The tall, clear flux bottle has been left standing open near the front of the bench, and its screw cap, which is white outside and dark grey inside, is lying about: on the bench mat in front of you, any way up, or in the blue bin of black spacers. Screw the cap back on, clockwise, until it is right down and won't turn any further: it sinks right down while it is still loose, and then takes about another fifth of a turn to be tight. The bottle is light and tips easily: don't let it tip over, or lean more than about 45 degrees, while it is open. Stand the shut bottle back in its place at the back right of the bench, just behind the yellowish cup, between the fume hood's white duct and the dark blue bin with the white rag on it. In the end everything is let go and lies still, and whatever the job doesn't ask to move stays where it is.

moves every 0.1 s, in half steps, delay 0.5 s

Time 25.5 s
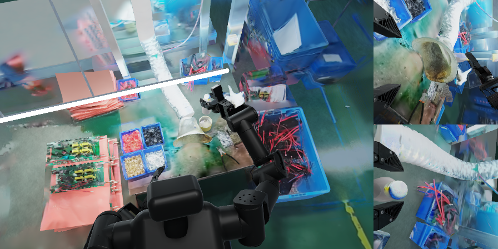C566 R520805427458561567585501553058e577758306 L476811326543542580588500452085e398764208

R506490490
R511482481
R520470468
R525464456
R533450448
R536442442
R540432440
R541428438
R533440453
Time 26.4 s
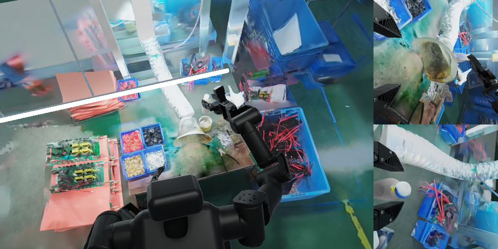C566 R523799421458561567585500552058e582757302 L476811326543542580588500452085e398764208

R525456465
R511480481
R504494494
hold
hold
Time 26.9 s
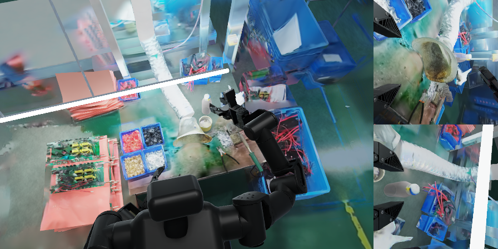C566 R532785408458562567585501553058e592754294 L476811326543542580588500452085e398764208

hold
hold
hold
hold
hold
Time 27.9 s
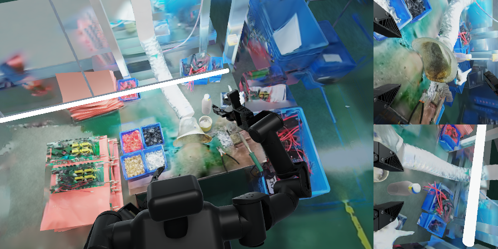C566 R534781404458561567585500553058e595753291 L476811326543542580588500452085e398764208

hold
hold
hold
hold
hold
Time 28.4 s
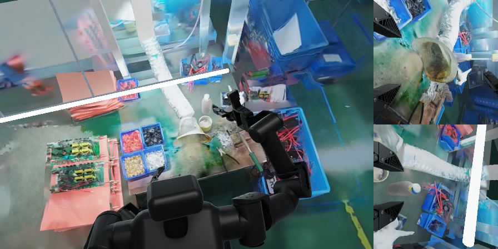C566 R534781404458561567585500553058e595753291 L476811326543542580588500452085e398764208

done
